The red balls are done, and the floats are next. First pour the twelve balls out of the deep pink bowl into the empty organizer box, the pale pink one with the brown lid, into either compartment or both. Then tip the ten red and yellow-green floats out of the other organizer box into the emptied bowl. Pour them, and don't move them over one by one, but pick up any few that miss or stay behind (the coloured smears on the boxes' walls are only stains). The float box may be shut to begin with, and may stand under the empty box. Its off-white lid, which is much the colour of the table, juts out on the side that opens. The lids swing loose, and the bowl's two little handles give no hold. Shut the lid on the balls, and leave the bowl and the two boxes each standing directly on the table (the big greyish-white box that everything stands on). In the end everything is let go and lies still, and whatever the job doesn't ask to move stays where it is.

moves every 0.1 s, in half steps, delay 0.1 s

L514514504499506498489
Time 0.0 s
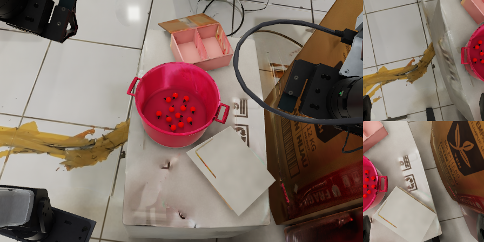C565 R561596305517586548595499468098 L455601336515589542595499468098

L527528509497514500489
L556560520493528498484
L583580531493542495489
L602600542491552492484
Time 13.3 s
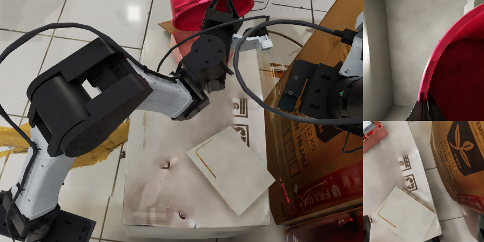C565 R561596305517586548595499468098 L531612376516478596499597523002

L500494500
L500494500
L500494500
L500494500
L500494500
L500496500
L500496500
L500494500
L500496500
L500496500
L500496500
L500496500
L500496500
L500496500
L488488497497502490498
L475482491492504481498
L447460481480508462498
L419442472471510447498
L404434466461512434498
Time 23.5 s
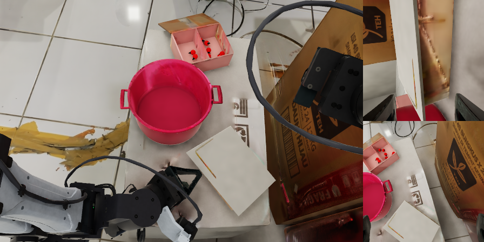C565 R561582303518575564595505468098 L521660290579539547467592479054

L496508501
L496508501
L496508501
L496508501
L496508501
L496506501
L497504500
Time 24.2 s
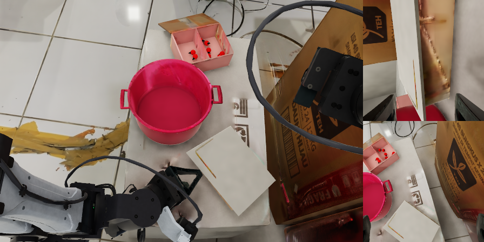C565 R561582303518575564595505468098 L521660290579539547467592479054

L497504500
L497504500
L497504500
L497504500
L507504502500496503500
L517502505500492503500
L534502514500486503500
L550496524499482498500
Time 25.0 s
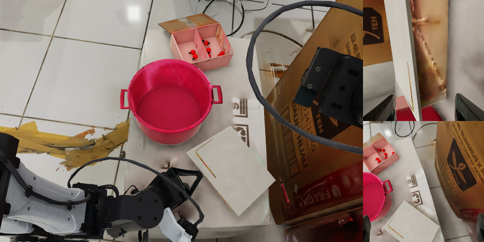C565 R561582303518575564595505468098 L522662289578541547465591479054

L550498532498484497500
L544502534498488497500
L532500531498490494500
L527494527498494494500
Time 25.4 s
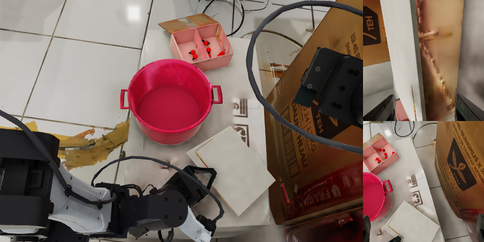C565 R561582303518575564595505468098 L529664292574543551463590477054

L521484517498496491500
L517478512498498491500
L512470509499498493500
L510460510499498493500
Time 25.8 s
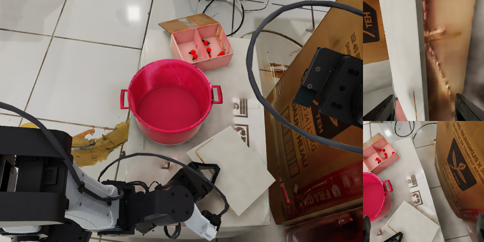C565 R561582303518575564595505468098 L531664294574543552464590476054

L510446510497504492500
L510438510493510491500
L511436511484520492488
L513440507475532494488
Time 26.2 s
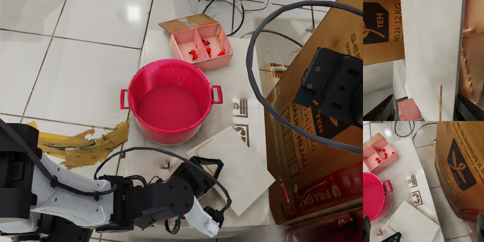C565 R561582303518575564595505468098 L532658295576541550467591476054

L522436508462540494490
L527436505454544493500
L526450495453542496500
L520464484458536498500
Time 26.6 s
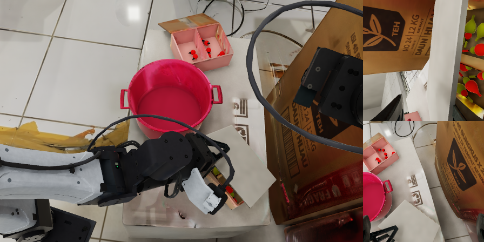C565 R561582303518575564595505468098 L535647300584544532468588465040

L511484476467528500500
L505490478479518499500
L503492485486510498500
L503488495492504496500
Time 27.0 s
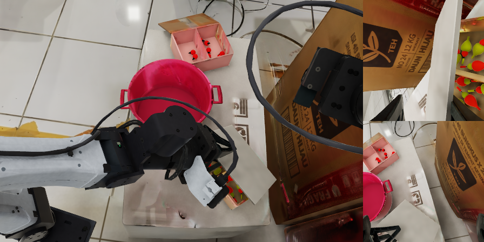C565 R561582303518575564595505468098 L537645298587547516463582457040

L504486499493502495500
L504484502496500495500
L504484505
L504484505
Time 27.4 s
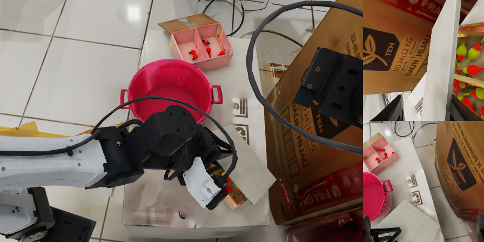C565 R561582303518575564595505468098 L537645296587548513462581456040

L504488505
L500492503
L500494503
L500494503
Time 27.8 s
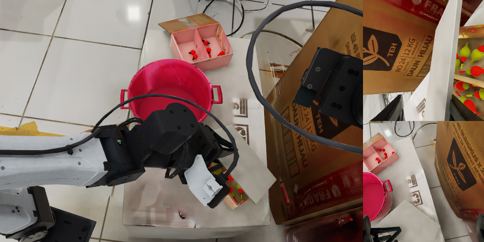C565 R561582303518575564595505468098 L537644297587547513463581455040

hold
hold
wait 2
L507492505492504499500
L513486510480508498500
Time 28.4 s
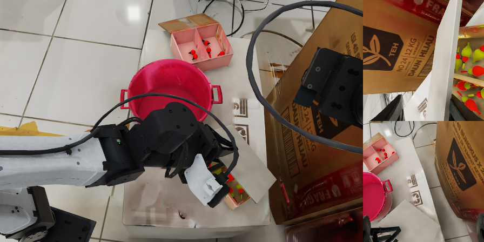C565 R561582303518575564595505468098 L537644297587547513463581455040

L529474521459512497500
L540478525440518501500
L549492527424520507512
L551504523415522511512
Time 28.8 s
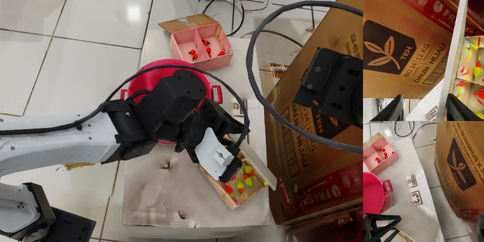C565 R561582303518575564595505468098 L542636303590543506466577446040

L550524514408520519509
L546538510405518524500
L538548503402512531500
L531554501399508536500
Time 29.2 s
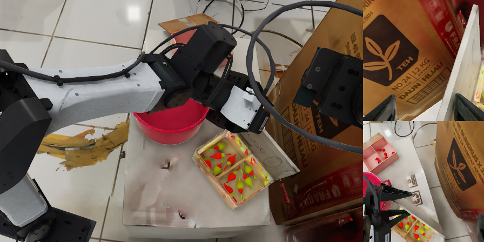C565 R561582303518575564595505468098 L554633312588543481460547421053

L529554498399502544506
L529552498400498548506
L531554501402492554508
L534558504403488558505
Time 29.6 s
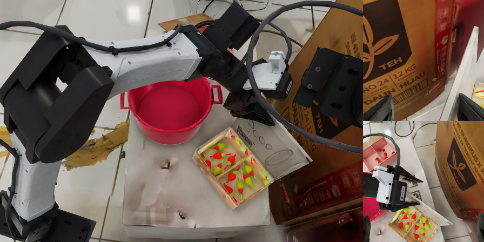C565 R561582303518575564595505468098 L562635316582544463457504410059

L535570508404482563508
L535580508407478566506
L531590506409472569507
L529596505412468569500
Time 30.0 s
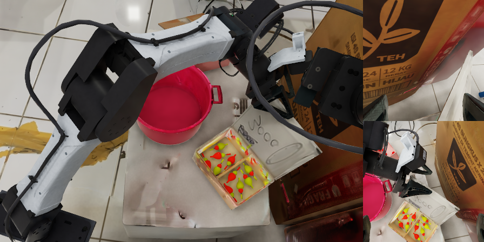C565 R561582303518575564595505468098 L571639322576546453470461413069

L524602501416464568500
L524606499420462566500
L518608496427462563495
L513610497435462559495
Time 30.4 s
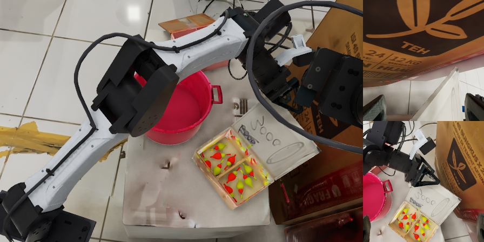C565 R561582303518575564595505468098 L577648326572548451500429430071

L503602500444464552495
L495594504453466547500
L479566512464474536500
L465548517475484527500
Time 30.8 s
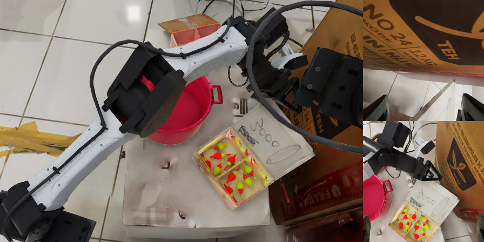C565 R561582303518575564595505468098 L579656328571551451526417451066

L458540518483490521500
L455532517487494516500
L469530506490498513500
L481528492493502511500
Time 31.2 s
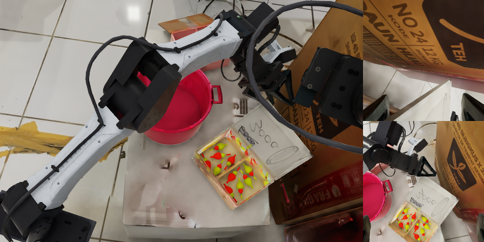C565 R561582303518575564595505468098 L575657333571552453535416459066

L489526483493504508500
L494528482495504507500
L495528484495504507500
L495528484495504507500
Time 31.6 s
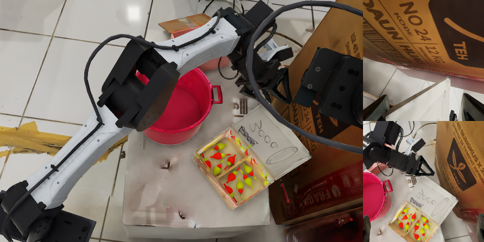C565 R561582303518575564595505468098 L574657333570553452536416460066

L493526485497504505500
L496526488497504505500
L497524492
L496522495
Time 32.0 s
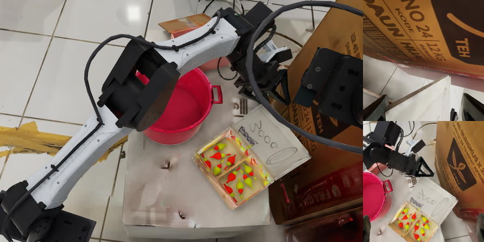C565 R561582303518575564595505468098 L573658333569553451537416460066

L499512498
L503496500
L504490502
L504490502
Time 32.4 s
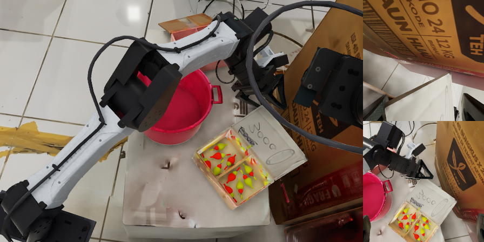C565 R561582303518575564595505468098 L572661332568554450539416462066

L504492502
L503494500
L503496500
hold
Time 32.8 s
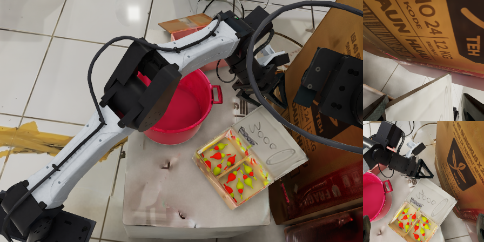C565 R561582303518575564595505468098 L572661332568554450538416461066

hold
hold
R496520501491504505489 L491488507
R493538501485508510489 L481478515502498499500
R484582500466518522483 L460446534508494501500
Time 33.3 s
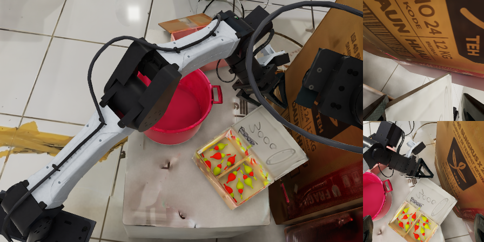C565 R561582303517576563595505468091 L572660332568554450538416461066

R479618496454526531488 L442418549512492503500
R472650494440534540482 L418382570521486504500
R465662492436538545488 L403352584529480505500
R461658490436540548483 L391342578536478507500
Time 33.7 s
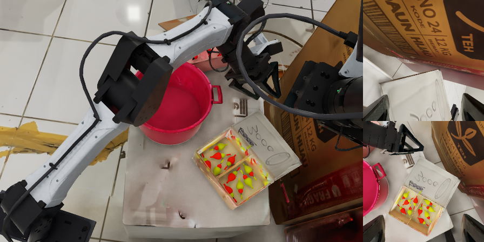C565 R559600305514590541589507455068 L565654339568557455542418460066

R459656487437540549488 L385348570536480510500
R459652487437542549482 L378368558534480514500
R459650487437544549488 L370390551532478518500
R459644489439544548487 L357404539529476523500
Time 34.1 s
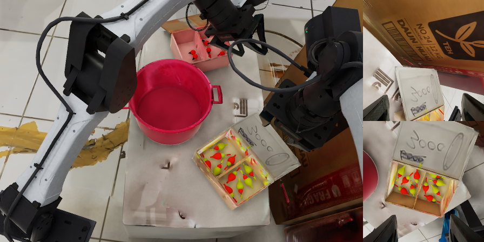C565 R555626304498600507578505438046 L550631351571565474548427451066

R458638492440542547493 L351404531530476525500
R463606491453536540500 L345408520531476526500
R469578489462530532500 L340416514529476528500
R476538489477522523500 L336428502528476529500
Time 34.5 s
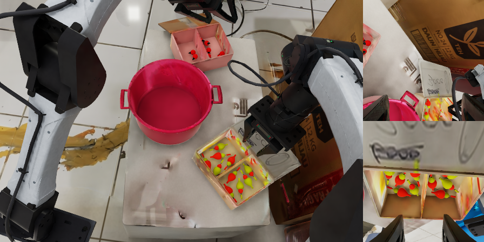C565 R551648305479596480566499424037 L529616358567574493561440448066

R482514486487514516500 L335434495528476532500
R488504484489510511500 L331444480526476533500
R491504479489508509500 L332446471527476535500
R493504478489508509500 L330456458526474536500
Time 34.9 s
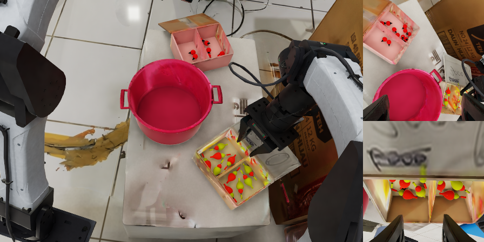C565 R549651306473594479562500422037 L505605358557581512574456449066

R493504478488506507500 L332460451524474537500
R495500481489506506500 L335474439522472538500
R496498485492504503500 L337482432522472541500
R497500487492502503500 L345500423519474541500
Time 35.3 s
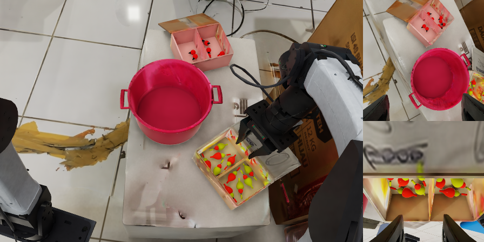C565 R548651305471593477560499420037 L481599350541586529586474456066

R500500490 L354508421519474541500
R501500494 L385518438514478534500
L413520457512484529500
L448514485509490518500
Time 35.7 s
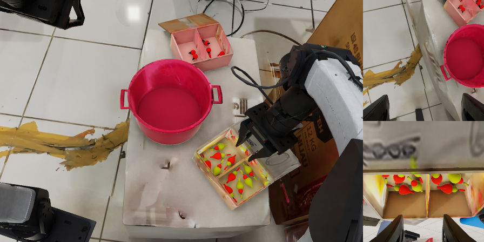C565 R548651303469592475559498419037 L462600338524589538593490465066

L466512499506494513500
L479504506505496509500
L482504504505496506500
L484504502504496505500
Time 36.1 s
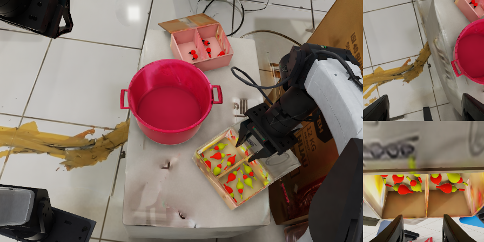C565 R548651303469592474559497419037 L457601336518590541594496466066

L486504501504496505500
L487500500502496503500
L492496499
L496498498
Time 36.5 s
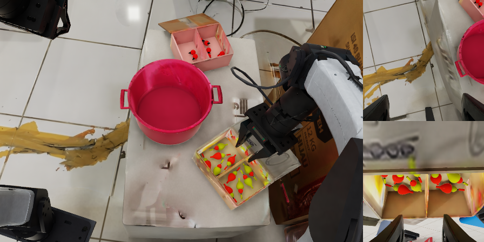C565 R548651303469592474559497419037 L456602336516590542595498468066

hold
hold
hold
hold
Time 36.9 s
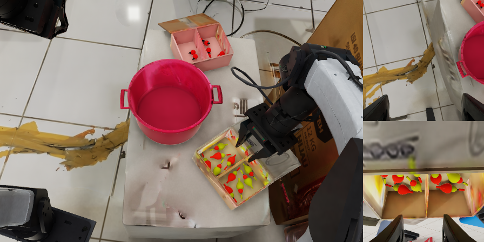C565 R548651303469592474559497419037 L455601336515589542595499468066

hold
R499510498
R496520495
R490544487
R485564481
R484568482
R478564492507500499500
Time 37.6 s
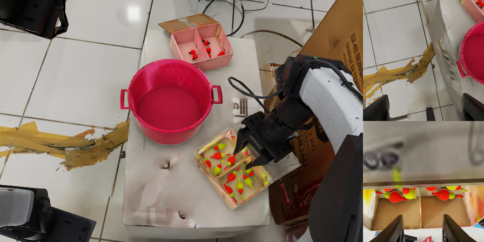C565 R548658299469591472559495420037 L455602336515589542595499468066

R478548502509500498500
R481536505507502499500
R486520508507504499500
R491514505
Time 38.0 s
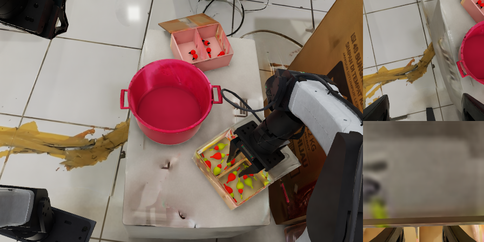C565 R546664298470592474560497420037 L455602336515589542595499468066

R490510500503502500463
R489506499500502500463
R489506496500502500486
R491506495
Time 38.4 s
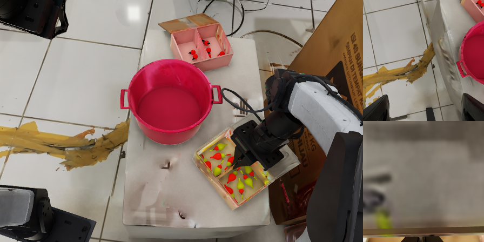C565 R546665299470592475560498420002 L455602336515589542595499468066

R491504495
R491504495
R491506495
R492506496
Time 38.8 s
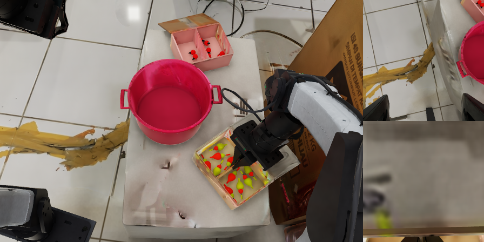C565 R546665299470592475559498419002 L455602336515589542595499468066

R493506495
R493504495
R493504495
R493506495
R493506495
R493504495
R495494497
R495482497
R492452496
R489422496
R482384496503500500499
R476356496507502499499
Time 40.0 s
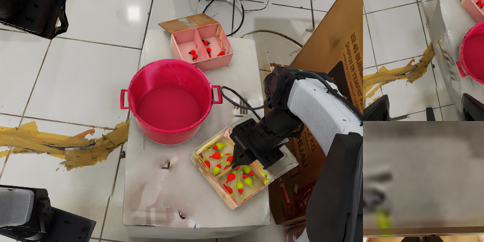C565 R545661300470592474559497420002 L455602336515589542595499468065

R468342498516502500499
R462342500520504500499
R457350513533504497499
R457356529543506497499
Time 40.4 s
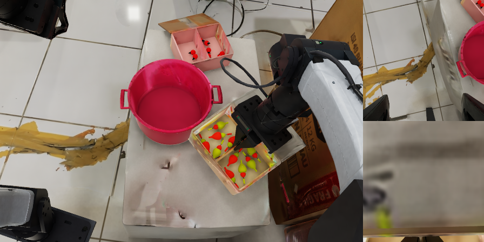C565 R540640303472595485560505420002 L455602336515589542595499468065

R456366550553506494499
R458372569560506489499
R459386591563504483499
R459396609566502481499
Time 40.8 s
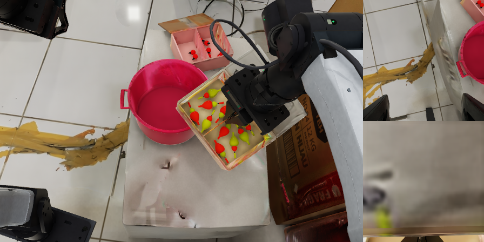C565 R532621310474596507561522424002 L455601336515589542595499468065

R459410626567500478499
R459424642564498475499
R459444655559494474499
R458452660556490474499
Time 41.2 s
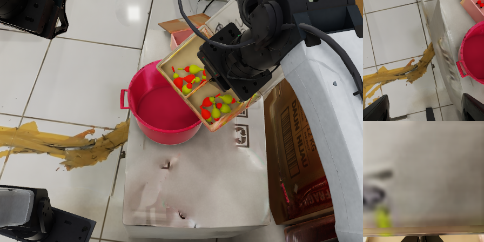C565 R522610324482594530568534435002 L455601336515589542595499468065

R460458659553486476499
R459462655551482475499
R469464626544482478499
R478464601538484483499
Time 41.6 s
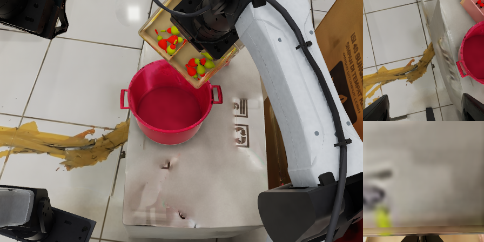C565 R514610345489589544576536446002 L455602336515589542595499468065

R492460565531490488499
R499454544527494492499
R501454530523498494499
R501456527523498497499
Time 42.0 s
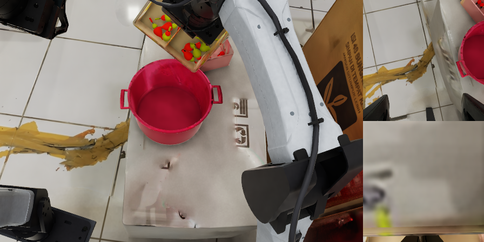C565 R512610352491587548580535452002 L455602336515589542595499468065

R501464524520498497499
R500466523519500498499
R499468521517500499499
R498470517513500500499
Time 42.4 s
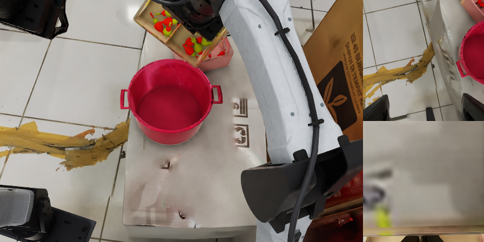C565 R512609354492586551581536454002 L455602336515589542595499468065

R499474511511500501499
R499482508508500501499
hold
R500504497
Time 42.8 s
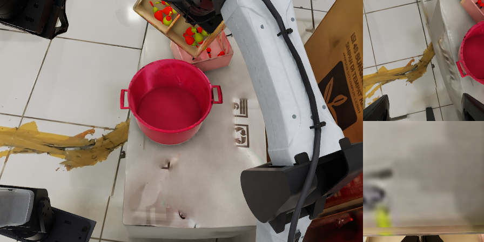C565 R512605356491582557581539456002 L455602336515589542595499468065

R501506494
R501504494
R501498494
R502494496
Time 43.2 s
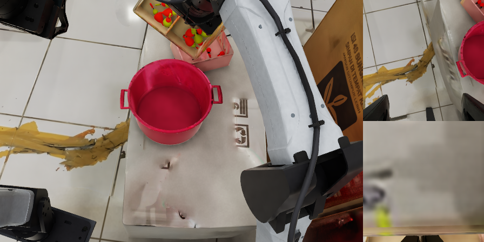C565 R512606356492583556581538456002 L455602336515589542595499468065

R502494496
R502496496
R502494496
R500494497
R500492497
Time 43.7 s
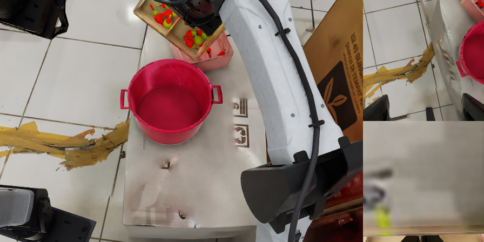C565 R512607356492583555582537456002 L455602336515589542595499468065

R500492497
R499496498
R500498500
hold
